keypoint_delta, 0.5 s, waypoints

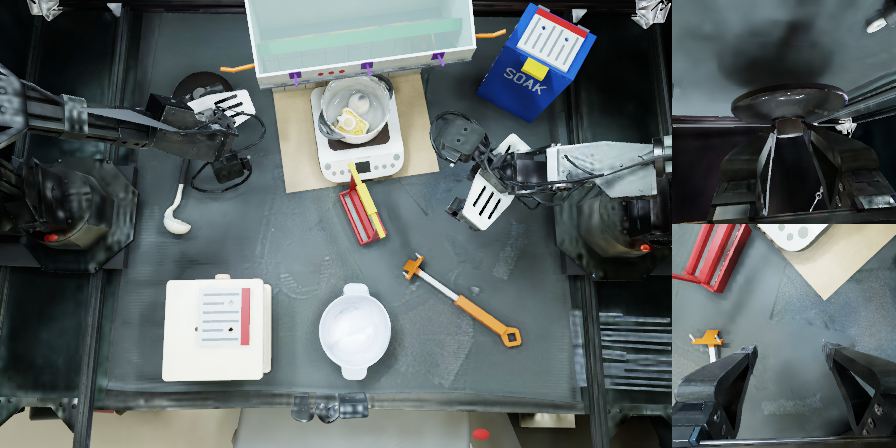R 208 778 205, -33 94 11, 56 10 82, 63. L -236 800 388, -29 72 63, -92 -2 -40, 23. Camera 870, 0 98 20, 100 0 0

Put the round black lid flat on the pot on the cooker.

R500500500500500500499500500 L573435423622502532582501489
